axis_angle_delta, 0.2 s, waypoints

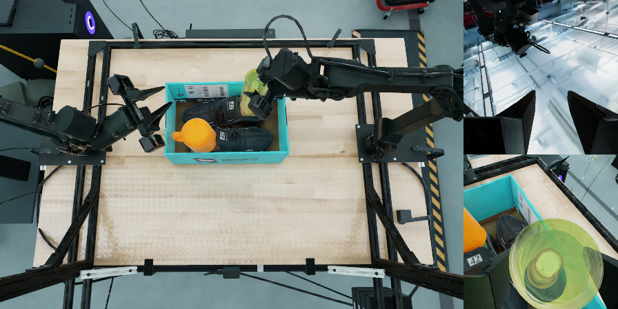R 117 -63 231, 37 63 -68, 87 -50 1, 66. L 19 141 372, 37 -86 35, 85 47 24, 33. Camera -244 -4 981, 22 0 -98, -1 -100 0

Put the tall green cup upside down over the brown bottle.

right position: 0.0 0.1 -0.5; rotation: -0.91 -0.24 -0.32 0.5; gripper: 2.5
left position: 0.0 0.0 0.0; gripper: 3.4
